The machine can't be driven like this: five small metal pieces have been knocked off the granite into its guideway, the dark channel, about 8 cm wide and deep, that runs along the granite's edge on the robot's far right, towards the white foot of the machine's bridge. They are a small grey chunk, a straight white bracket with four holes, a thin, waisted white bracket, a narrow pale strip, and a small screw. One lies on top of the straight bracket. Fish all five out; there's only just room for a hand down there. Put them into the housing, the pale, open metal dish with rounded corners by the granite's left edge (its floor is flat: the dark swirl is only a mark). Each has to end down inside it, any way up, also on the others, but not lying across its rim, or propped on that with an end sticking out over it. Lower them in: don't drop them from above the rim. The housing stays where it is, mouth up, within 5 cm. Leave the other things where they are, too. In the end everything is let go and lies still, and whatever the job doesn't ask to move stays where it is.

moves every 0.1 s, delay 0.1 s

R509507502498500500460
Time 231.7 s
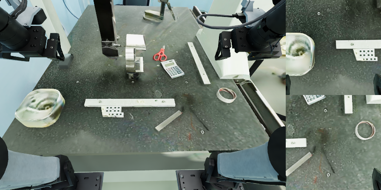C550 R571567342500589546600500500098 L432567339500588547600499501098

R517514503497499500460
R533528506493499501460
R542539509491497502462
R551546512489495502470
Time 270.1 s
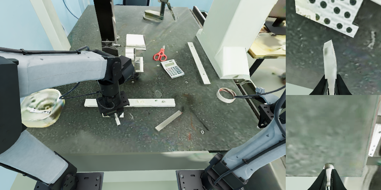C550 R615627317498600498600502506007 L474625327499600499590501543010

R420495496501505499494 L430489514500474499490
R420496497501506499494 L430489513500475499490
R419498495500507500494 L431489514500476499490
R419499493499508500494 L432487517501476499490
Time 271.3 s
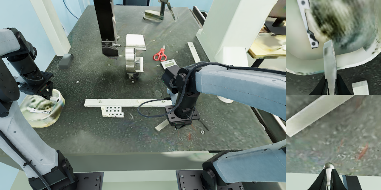C550 R533627315501600495599499513007 L405620345500600500521500598011

R433506506504512502494 L468515506500485499490
R443511506504511502494 L475522505500491499490
R463516506503509502494 L483524505501495500490
R476519506503507502494 L488523506502497501490
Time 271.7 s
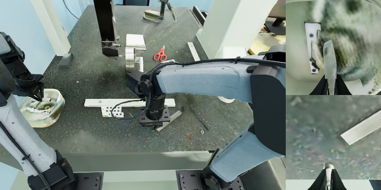C550 R512631315502600495600498508007 L395626346502600497506502600010

R487518506504505502494 L493519504502498501490
R493517505504504502494 L494518503
R497513502503502501494 L495513503
R500508501 L495508502
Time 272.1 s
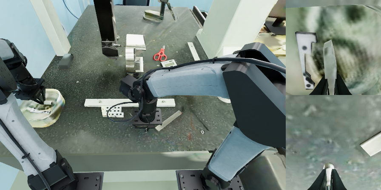C550 R508636317500600497600500503007 L394632347501600498506502600010

R500503502 L495504502
R501502501 L496502501
R502502500 L497502500
R503502500 L497502500
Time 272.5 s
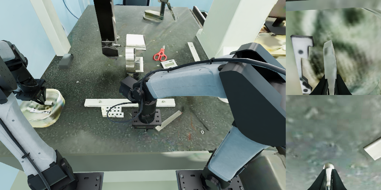C550 R507637317499600498600501502007 L393633348501600499506501600010

R503502499 L497502499
R503501500 L497502499
L498500499
R501499502
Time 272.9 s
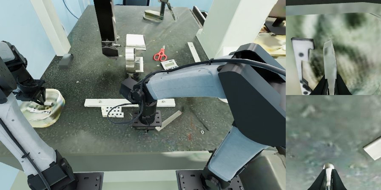C550 R507638316500600498600500502007 L393634347501600499505501600010

R500498501
hold
hold
hold
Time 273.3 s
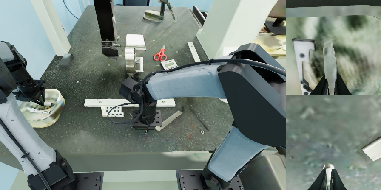C550 R508638317500600498600500502007 L393634347501600499504501600010

R500501500 L500501501
R500503500 L500504501
R500504500 L501505501
R500505500 L501506501
R499504501 L502507500
R499504501 L502506499
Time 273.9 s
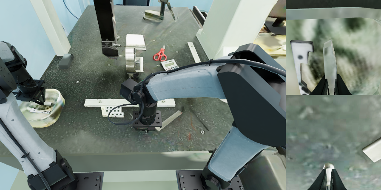C550 R508639317500600499600500502007 L392634348500600499504501600010

R499503501 L502505499
R500503500 L502504499
R500503500499500500514 L502503499500500499514
R501503499499500500511 L502503499500500499508
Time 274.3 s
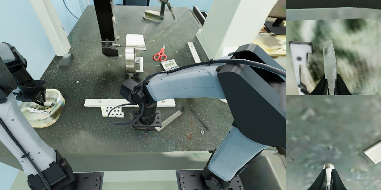C550 R507639317500600499600500502008 L392635348500600500504500600011

R501503499499500500509 L502503499500500499506
R501502499
hold
hold
